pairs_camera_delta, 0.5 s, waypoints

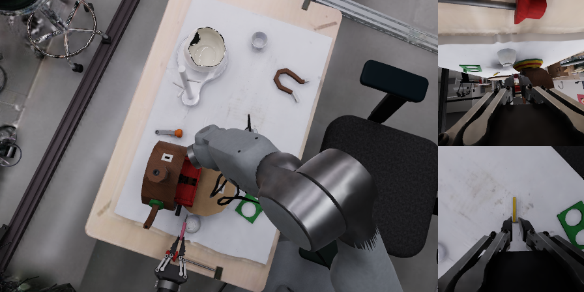R 73 3 1009, 26 3 97, 38 92 -13, 17. L -110 269 935, 19 -78 59, -97 -24 0, 9. Camera 1037, 1 -13 -99

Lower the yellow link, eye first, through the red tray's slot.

R: position x=+5 y=+0 z=+23 rotation rx=+0.0 ry=-0.2 rz=+0.1 grip=+1 | L: position x=+0 y=+0 z=+0 grip=-9
